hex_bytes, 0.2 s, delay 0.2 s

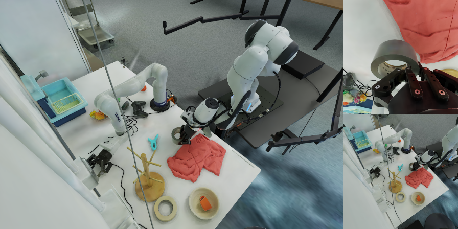R 52 951 607, -41 91 -4, 17 3 -99, 20. Camera 1049, 0 76 65, 100 0 0

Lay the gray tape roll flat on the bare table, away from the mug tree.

8166A07F68737F1902FEB
